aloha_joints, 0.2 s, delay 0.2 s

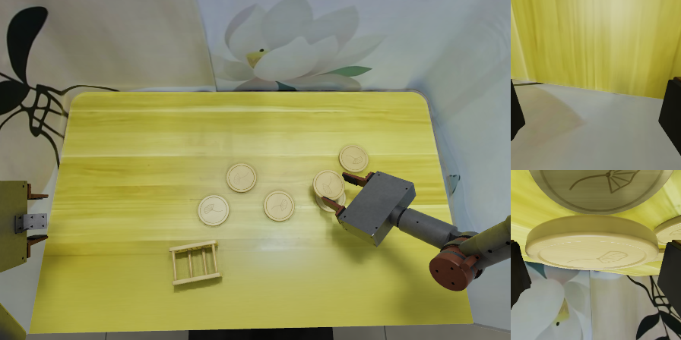R joints -2 95 -69 -100 -13 55 -27, 457 -167 64, 53 57 -63, -73 68 1, 71. L joints 62 98 -94 -120 15 130 90, 385 455 146, 29 1 -96, -96 -1 -29, 72. Camera 273 50 771, 31 -3 -95, -1 -100 3
[1.075, 1.716, -1.648, -2.086, 0.255, 2.264, 1.564, 1.00, -0.040, 1.650, -1.208, -1.739, -0.222, 0.967, -0.477, 0.99]

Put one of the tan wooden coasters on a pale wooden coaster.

[1.075, 1.716, -1.648, -2.086, 0.255, 2.264, 1.564, 1.00, -0.040, 1.642, -1.188, -1.838, -0.150, 1.053, -0.536, 0.83]
